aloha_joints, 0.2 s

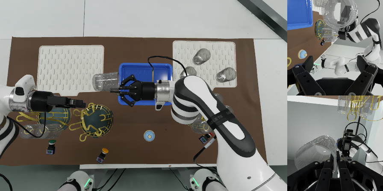R joints 23 14 6 -109 105 117 47, 534 109 307, 3 100 -5, -99 3 -10, 8. L joints -7 -7 10 -124 -70 87 27, 477 218 319, -8 -96 -26, 4 -27 96, 88. Camera 449 -1 856, 12 -2 -99, -1 -100 2
[-0.126, -0.123, 0.182, -2.173, -1.225, 1.526, 0.466, 1.00, 0.393, 0.237, 0.109, -1.911, 1.834, 2.041, 0.828, 0.09]

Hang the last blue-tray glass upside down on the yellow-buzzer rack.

[-0.162, -0.068, 0.155, -2.195, -1.440, 1.557, 0.467, 1.00, 0.390, 0.253, 0.118, -1.907, 1.900, 2.023, 0.787, 0.00]
